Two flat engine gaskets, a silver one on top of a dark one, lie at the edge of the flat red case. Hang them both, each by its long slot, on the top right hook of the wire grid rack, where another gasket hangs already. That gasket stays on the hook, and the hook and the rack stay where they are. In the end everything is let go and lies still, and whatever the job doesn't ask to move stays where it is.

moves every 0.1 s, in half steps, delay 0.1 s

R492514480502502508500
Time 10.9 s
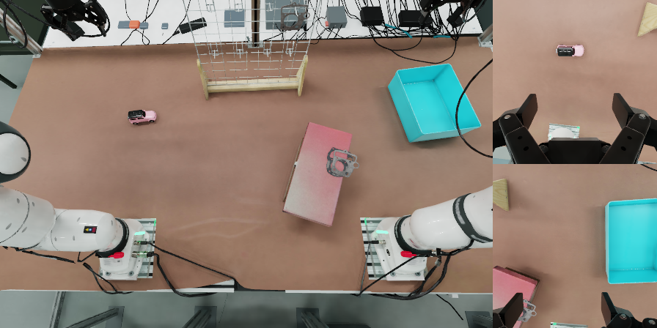C570 R633642410496600491600504506088e636594302 L377645407498600498599502513089e374591292

R485528460502504518500
R478542437503506528493
R476548415505506534493
R476548401507506536493
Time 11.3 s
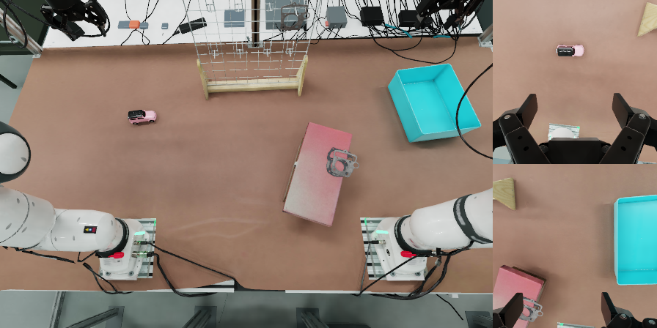C570 R631646408489599490599512504085e637593298 L377645407498600498599502513089e374591292

R480534415507504528500
R476534413507506528495
R472538413507506530494
R468546409509506536495
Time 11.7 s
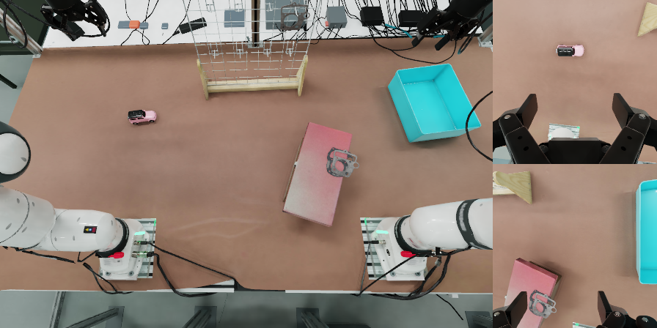C570 R628653397474596492597526502079e638589286 L377645407498600498599502513089e374591292

R478536427507506528500
R478538423509506528496
R474536421509508530495
R468542415509508534495
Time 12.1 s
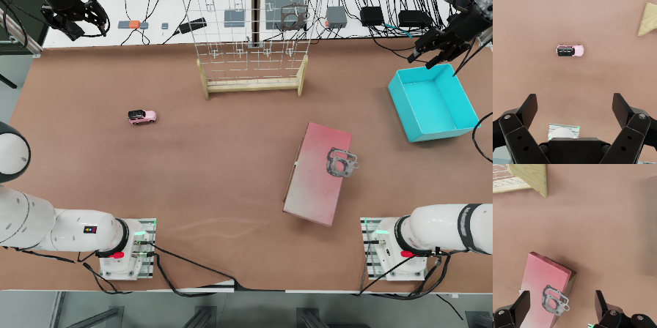C570 R624660387459591494591541500072e639588274 L377645407498600498599502513089e374591292

R476532429509506526500
R476532427509506528495
R472532425509508530495
R468538419509508534495
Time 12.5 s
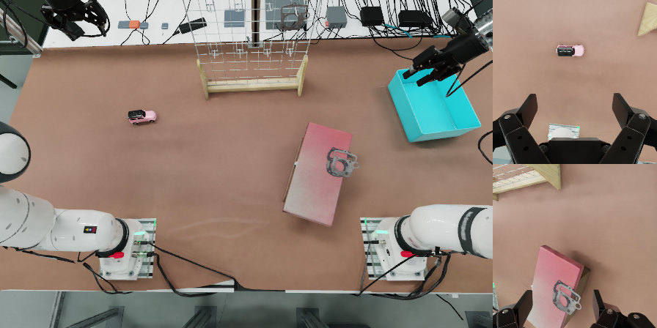C570 R621667377446584496584554498067e640588265 L377645407498600498599502513089e374591292

R478530435509508526500
R478530431509508528496
R474530429511510530500
R470534421511510534500
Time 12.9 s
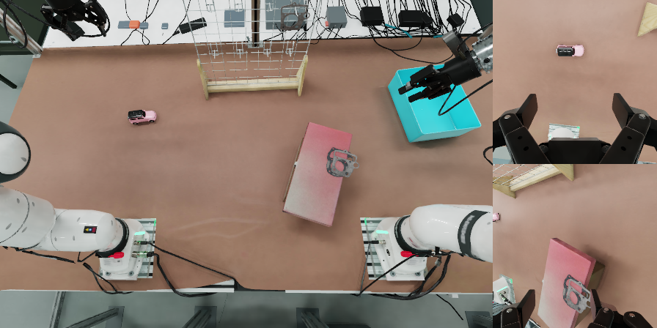C570 R618673369436577497577564497064e641588258 L377645407498600498599502513089e374591292

R476526435509510526500
R476528433509510526500
R472528431511510528500
R470532425511510532500
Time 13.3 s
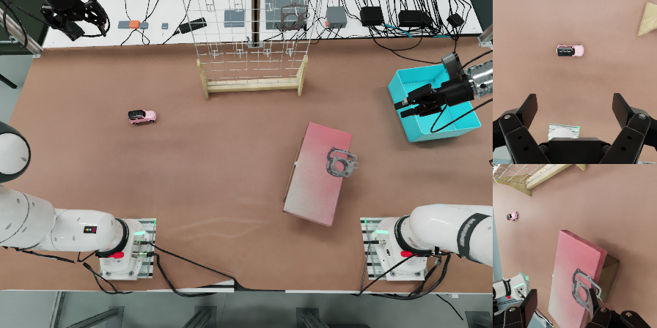C570 R615679359426567500567574495062e641589251 L377645407498600498599502513089e374591292

R475524439509510526500
R476526437509512528500
R474526437511512528500
R470532429511512532500
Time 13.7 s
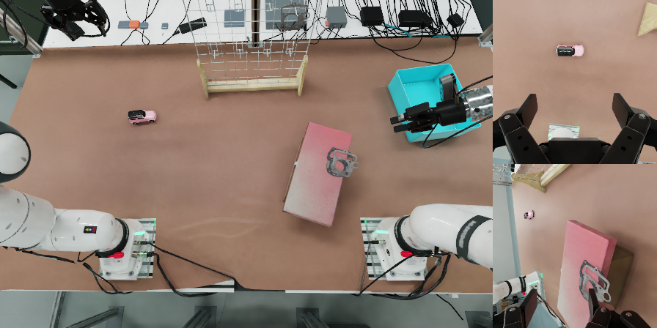C570 R612685350417556503556583494062e642591246 L377645407498600498599502513089e374591292

R475522443509510526500
R473522441509510528500
R471522439509510530500
R470524433509510532500
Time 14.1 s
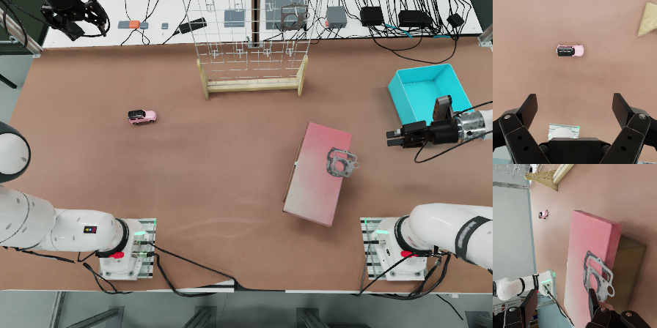C570 R610692340411544507544590494062e643592243 L377645407498600498599502513089e374591292

R473516443509510528500
R475512451507510526500
R477508461507508524500e492498504
R479506467507508522500e481490528
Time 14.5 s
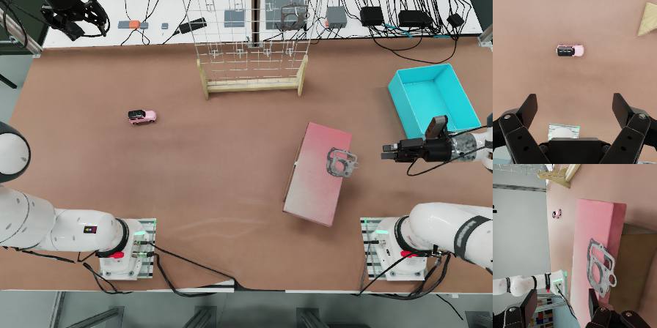C570 R606697331406533510532595495062e643592242 L377645407498600498599502513089e374591292

R485508472506506520500
R489512478504506516500e446474589
R492514482502504514500
R492514486500504512500
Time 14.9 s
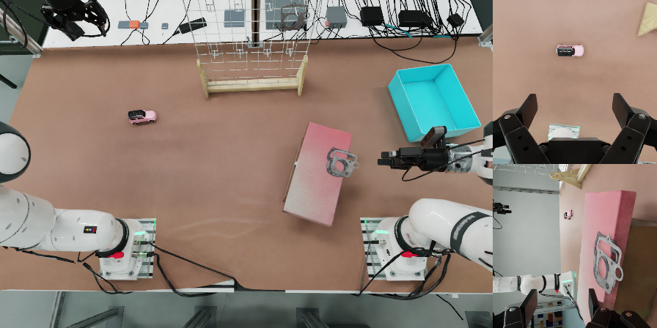C570 R604698327404524513524597498062e639590247 L377645407498600498599502513089e374591292

R492512488500504512500
R492508490500504512500
R494506490502504510500
R496500496502504508500e460498577
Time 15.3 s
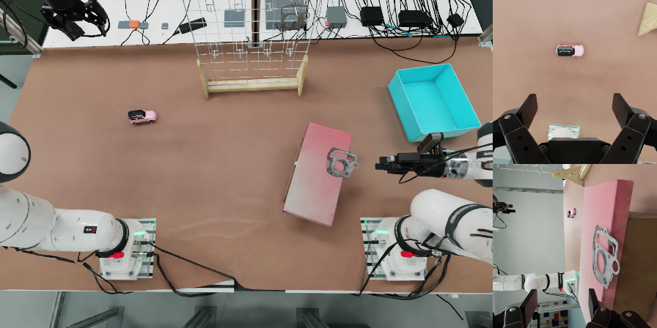C570 R603701324403520513520598497062e632588260 L377645407498600498599502513089e374591292

R498496502502504506500e469500555
R498494506502504504500
R500492508
R500492510e504500504
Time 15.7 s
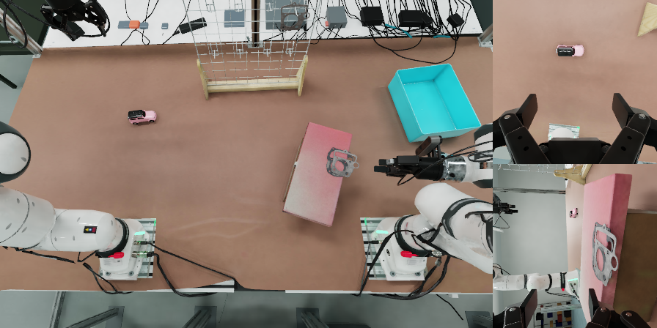C570 R603702322403518514518598496062e627588268 L377645407498600498599502513089e374591292

R500494506e508498498
R500496504
R496496502
R496498500e510498494
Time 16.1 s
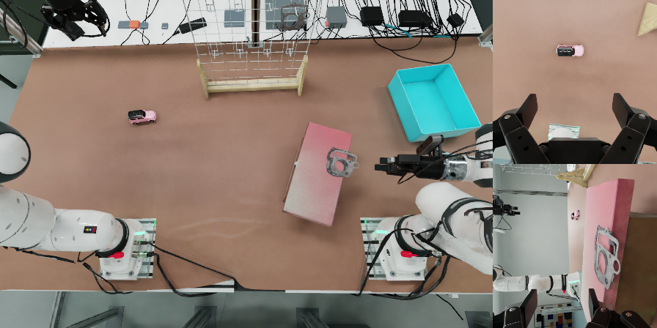C570 R603701323403517515517599497062e626588269 L377645407498600498599502513089e374591292

Re512498494
Re514498490
Re516498486
Re516498486
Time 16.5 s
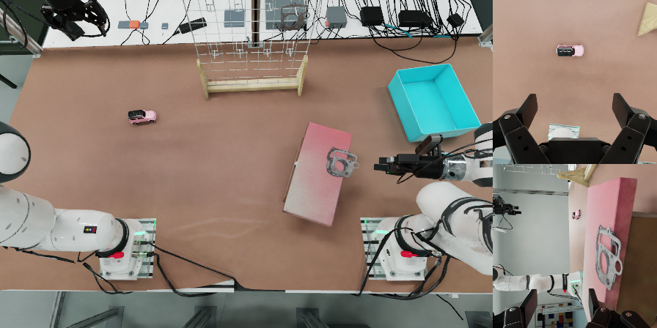C570 R603701324403517515517599497062e625588270 L377645407498600498599502513089e374591292

Re516498486
Re516498484
Re518498484
R504530500502504506500
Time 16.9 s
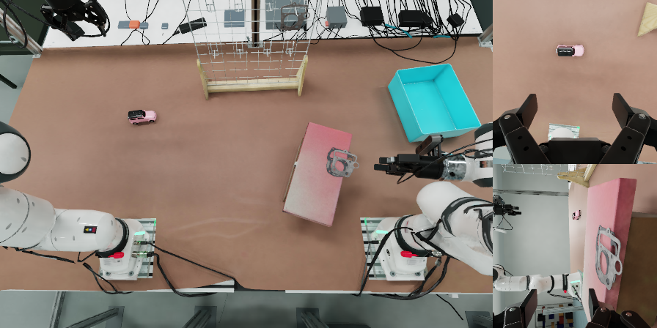C570 R603701323403517515516599497062e627588271 L377645407498600498599502513089e374591292

R508558500504510514500
R510574500504512518500
R508590498501514528500
R508598498501514534500
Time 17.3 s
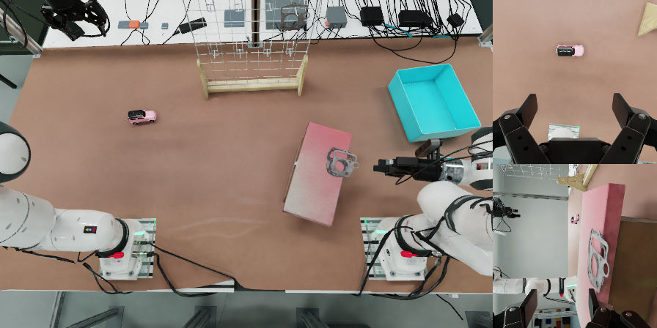C570 R604706324403515519516599500062e635588276 L377645407498600498599502513089e374591292

R510592502501512534500
R504580502499506528500
R496572498498500520500
R484554494498496512500
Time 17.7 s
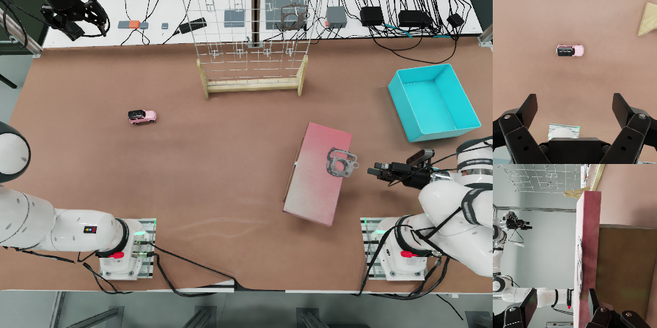C570 R605717325404503527503600501062e664595291 L377645407498600498599502513089e374591292

R476538489498494504500
R466526487498494500500
R458520489496494496500
R450516493496494496500
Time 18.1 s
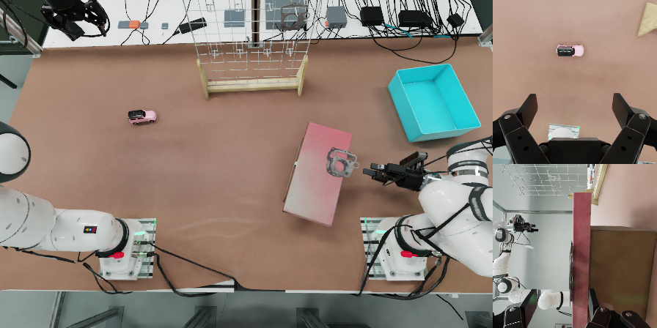C570 R603721327404497528498600502062e675603297 L377645407498600498599502513089e374591292

R442516491496494496500
R440514487496494496500
R442514485496494496500
R448514483494494496500
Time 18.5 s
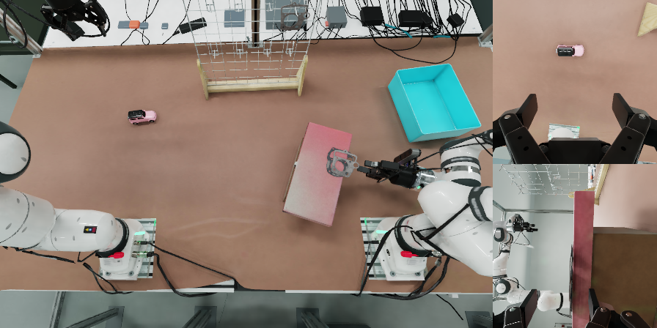C570 R597720329404497527498600502062e673603299 L377645407498600498599502513089e374591292

R456516483494496496500
R462516481496496496500
R466516481496496494500e480498520
R466514481496496494500e480498518
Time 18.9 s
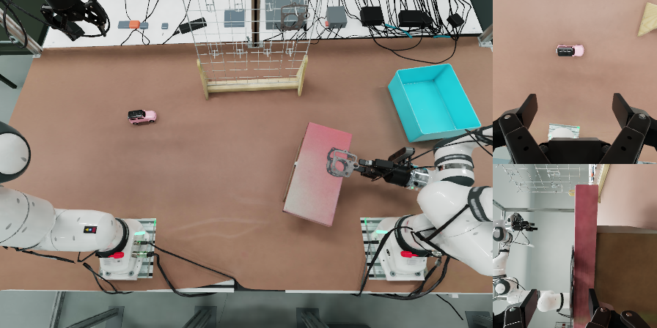C570 R593720330404497527497600502062e671602301 L377645407498600498599502513089e374591292

R469516479496496494500
R471514477496496496500
R477516477496496496500
R483516478494496494500
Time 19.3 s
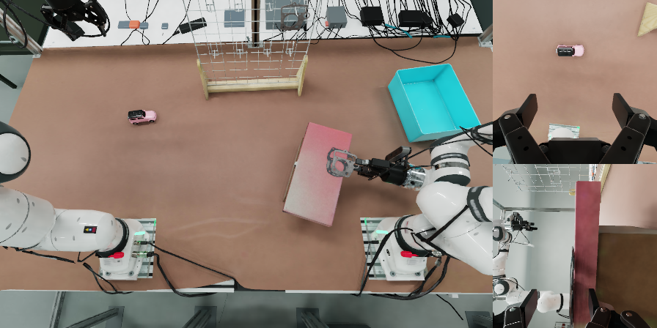C570 R590720331404497526497600502062e670602302 L377645407498600498599502513089e374591292

R485516478494498494500e488498508
R487516476494498494500
R487516476494496494500
R487516474496496494500
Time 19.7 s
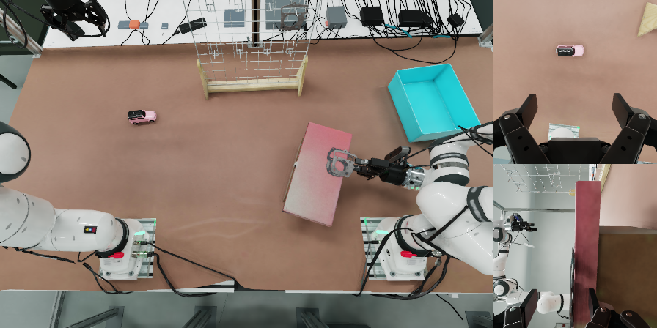C570 R589720331404497526498600501062e670602303 L377645407498600498599502513089e374591292

R491514478496496496500
R494510486
R500506494
hold
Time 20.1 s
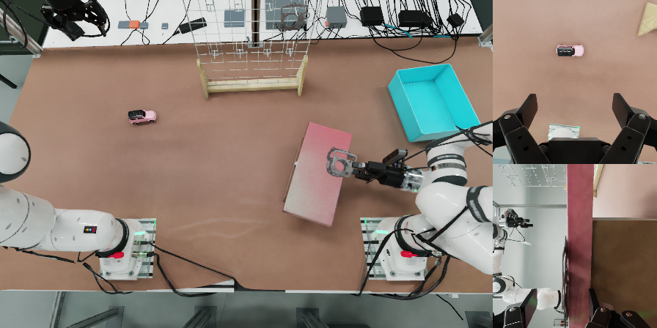C570 R588722328403499524499600500062e669602303 L377645407498600498599502513089e374591292

R504500502
hold
hold
hold
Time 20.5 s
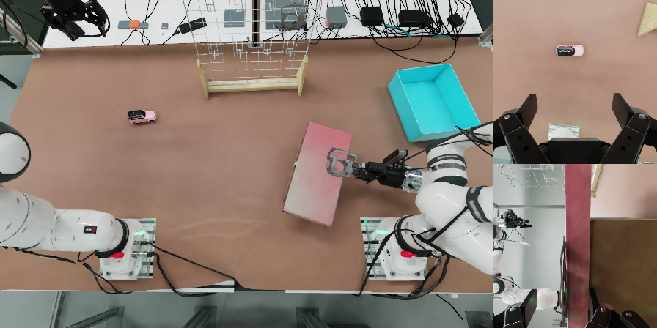C570 R588722328403500525500600499062e669603303 L377645407498600498599502513089e374591292

hold
R500498502500500500460
R500498502500500500460
R500498502500500500460
R500498502500500500460
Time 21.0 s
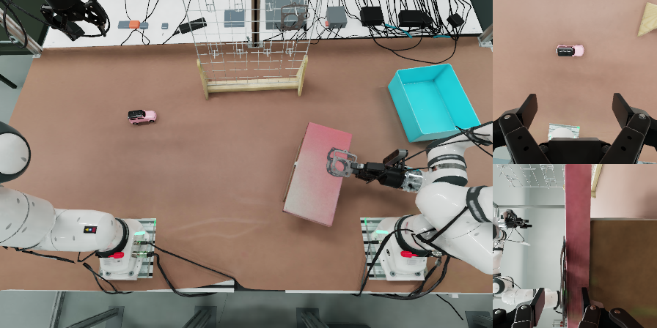C570 R588722328403500525500600499038e669603303 L377645407498600498599502513089e374591292

R500498502500500500470
R500498502500500500478
R500498502500500500491
hold
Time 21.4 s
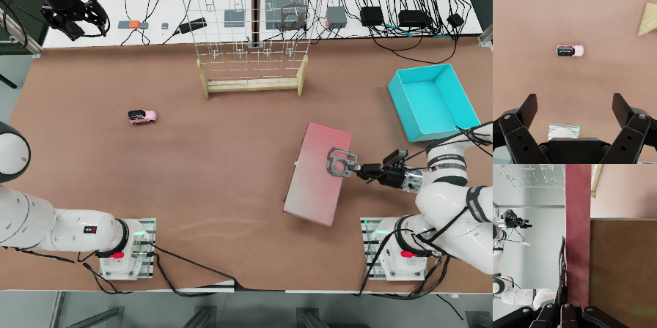C570 R588722328403500525500600499003e669602303 L377645407498600498599502513089e374591292

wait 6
R500484500502500500497
R502470502504500500497
R498440510510500498497
R494416516516500494497
R483390530524498491497
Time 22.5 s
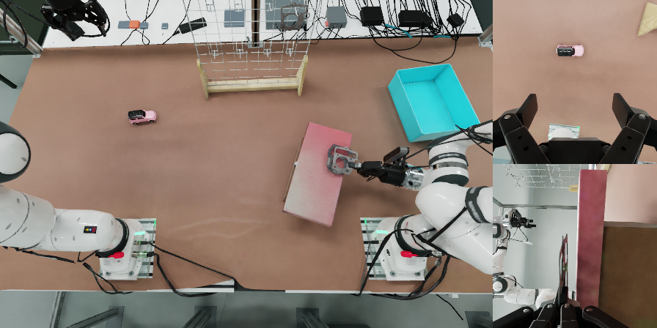C570 R587717330403497525498600504003e664599300 L377645407498600498599502513089e374591292

R475378541530496485497
R467380557538494481497
R454386563543494477497
R444396573547492477497
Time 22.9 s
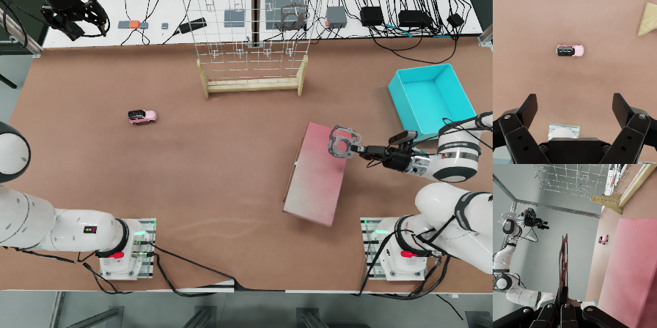C570 R584700340404495526501598522003e641590287 L377645407498600498599502513089e374591292

R442400585546494481497
R442404599548494485497
R441404613548494487497
R447418609542494491497
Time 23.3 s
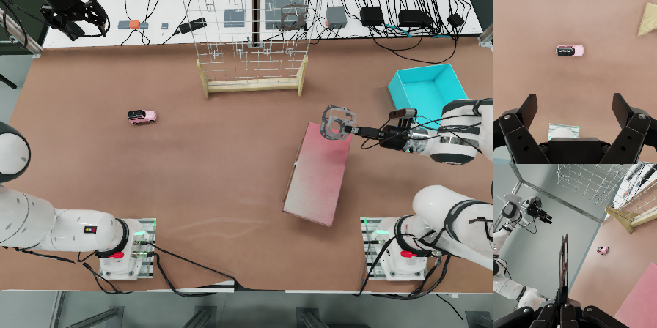C570 R575685352403499523510588546003e621589271 L377645407498600498599502513089e374591292

R453434605538496493497e526496519
R458446599536498493497e537494533
R472464577526500497497
R472468579524500499497
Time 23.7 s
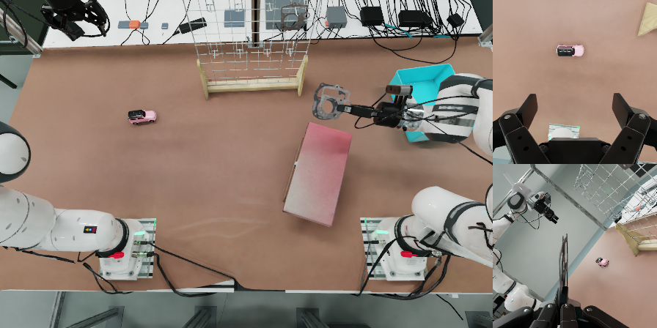C570 R567675364402501519513576563003e618589268 L377645407498600498599502513089e374591292

R472470587526500501497
R468468601530500501497
R474476589522500503497
R472474593522500503497
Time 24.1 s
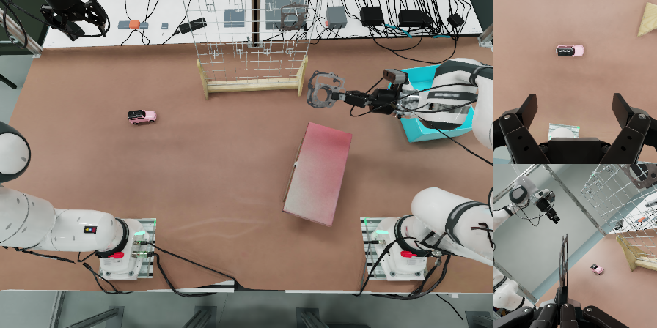C570 R562670373402503519516566573003e619589269 L377645407498600498599502513089e374591292

R472474599524500503497
R467470607528500501497
R474476593522500503497
R472476597524500503497
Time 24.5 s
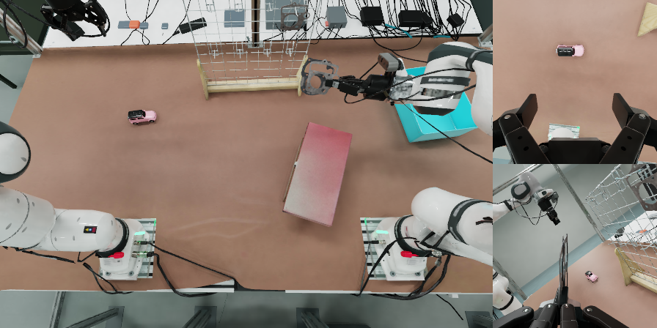C570 R556664383402503517516554583003e623589275 L377645407498600498599502513089e374591292

R473480603524500503497
R469478611528500501497
R478484597522500503497
R477486601522500503497
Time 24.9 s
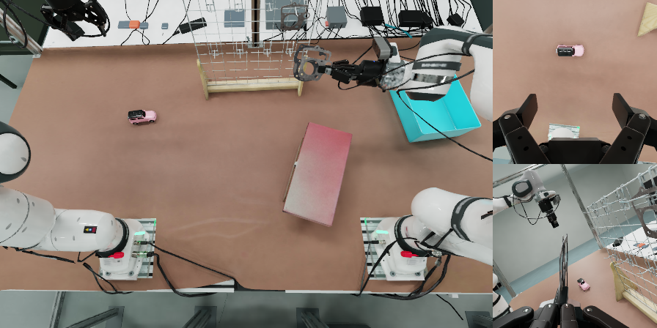C570 R551660392402503518517544588003e627589281 L377645407498600498599502513089e374591292

R477492605524498501497
R477494609526498499497
R482496600520498498497
R486500596518498500497
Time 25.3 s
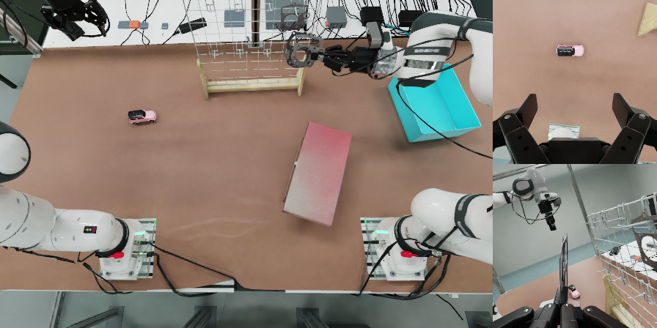C570 R545656401402502517517532593003e632590289 L377645407498600498599502513089e374591292

R492508590516498500497
R496512586514500500497
R498516580512500500497
R502518574508502500497
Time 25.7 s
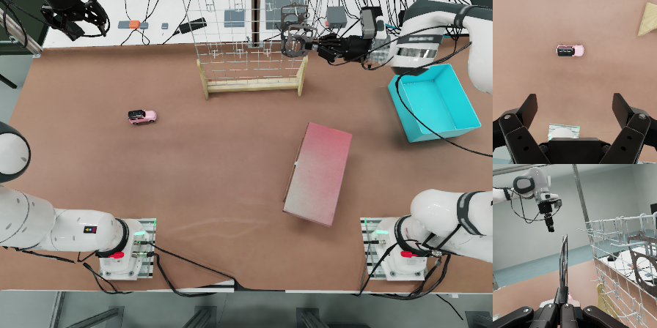C570 R541654408401502516516524596003e636592296 L377645407498600498599502513089e374591292

R504520568508502500497
R508522564506502500497
R511524560
R511524560506502500497
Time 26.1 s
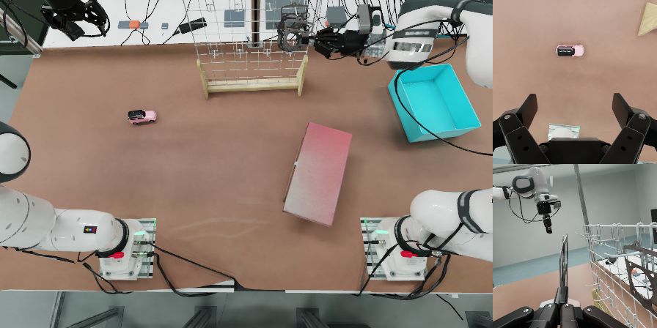C570 R539653412401501516516521597003e637594301 L377645407498600498599502513089e374591292

R511526560
R515528556
R517530550
R521530547
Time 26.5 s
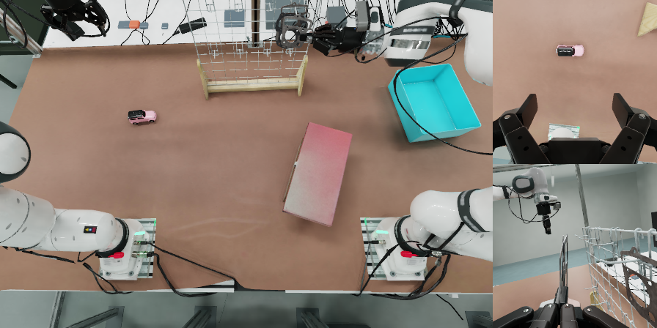C570 R537652415401501515515518597003e638595303 L377645407498600498599502513089e374591292

R521532545
R521532545
R521532543
R519528538
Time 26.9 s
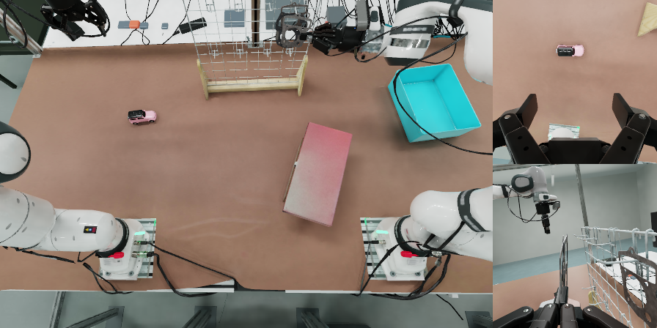C570 R538652416401502516516517597003e639595304 L377645407498600498599502513089e374591292

R515526528
R508524518
R502518506
R496510500
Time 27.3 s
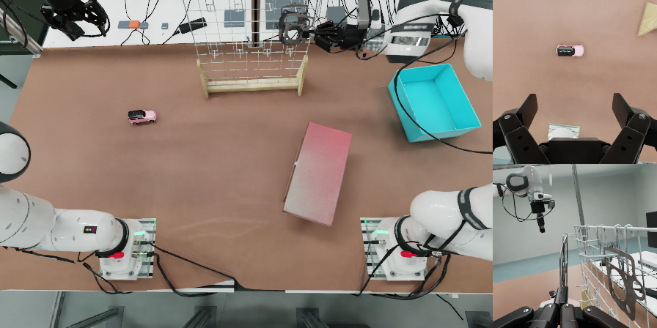C570 R540655421401501517517517597003e641598308 L377645407498600498599502513089e374591292

R496500496
R498494494
R500492494
R502494494
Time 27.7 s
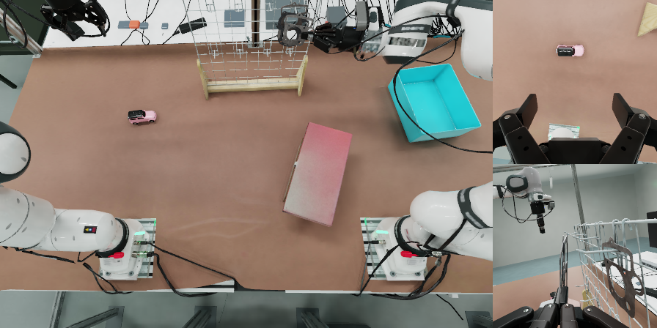C570 R540656421401500516516518597003e642599310 L377645407498600498599502513089e374591292

R504498494
R504498492
R504498492
R504500492
R504502492
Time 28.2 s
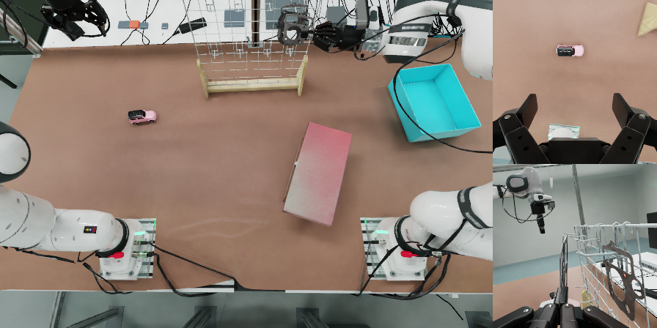C570 R540655421401500516516517597003e642598310 L377645407498600498599502513089e374591292

R504504494
R504504496
R504502498
hold
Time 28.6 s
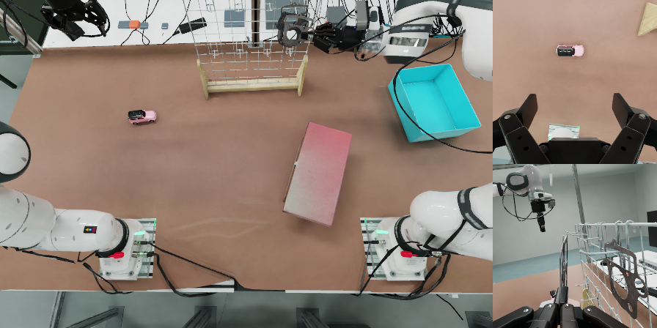C570 R540656420401501517517518597003e641598309 L377645407498600498599502513089e374591292

hold
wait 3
R500498520
R499498536
R501500548
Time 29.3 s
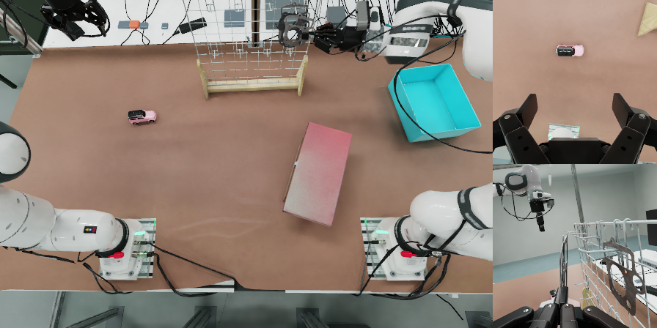C570 R540656420401502517517518597003e641598309 L377645407498600498599502513089e374591292

R499502550
R493512550
R485520548
R481526544
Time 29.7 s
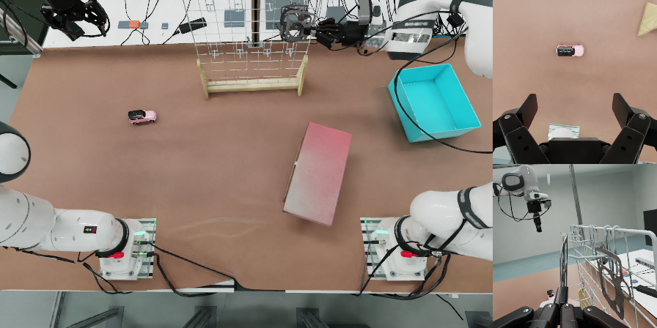C570 R542655424402502518518518597003e642599310 L377645407498600498599502513089e374591292

R479526541
R479524539
R481524540
R481522538
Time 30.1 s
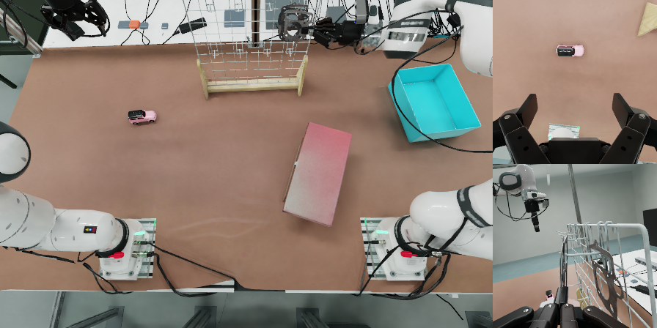C570 R540656427402502517517518597003e643601314 L377645407498600498599502513089e374591292

R483520534
R485518530
R487518526
R489516522
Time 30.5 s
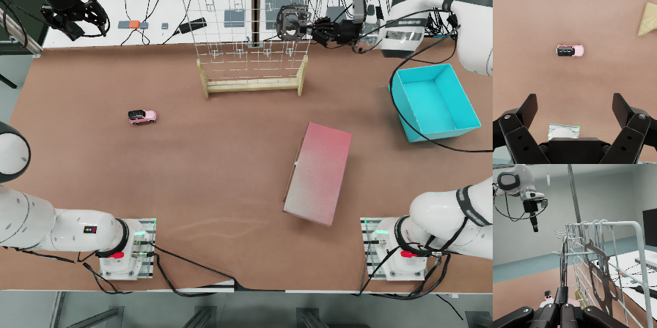C570 R539657428402502517517518597003e643603316 L377645407498600498599502513089e374591292

R489516522
R490516520
R492516520
R494512514
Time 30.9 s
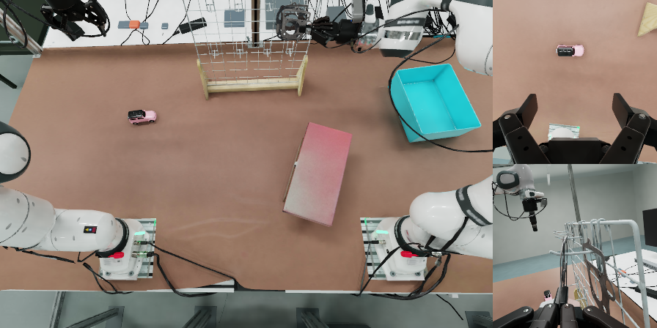C570 R539658430401502517517518597003e643604317 L377645407498600498599502513089e374591292

R498508510
R500502504
hold
R502500494
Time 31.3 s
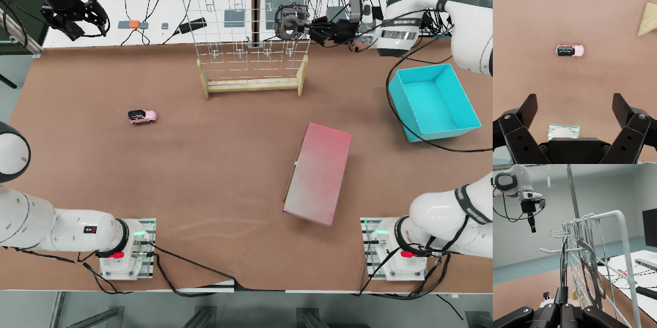C570 R538659432401500517516519597003e644606320 L377645407498600498599502513089e374591292

R500500492
R500500492
R500500492
R500500492
R500500492
R500500492
R500500492
R502500494
R502500494
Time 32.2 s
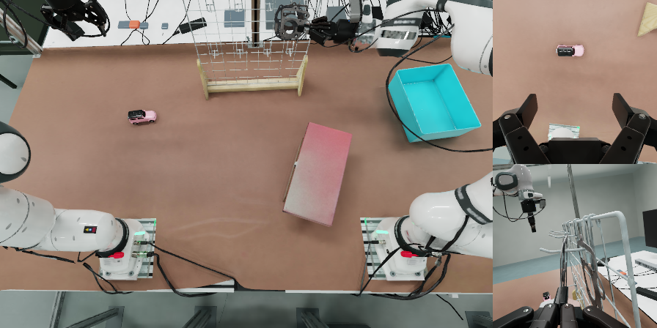C570 R538659432401500517516518597003e644606320 L377645407498600498599502513089e374591292

R502500494
R502500496
hold
R504500502
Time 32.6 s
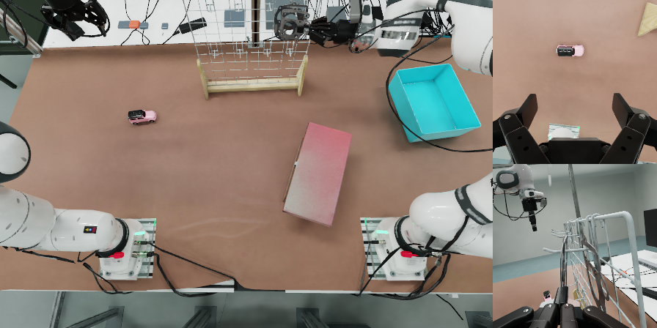C570 R538659431401501516516518597003e643605320 L377645407498600498599502513089e374591292

R504500504
R504500504
R504500504
R504500504
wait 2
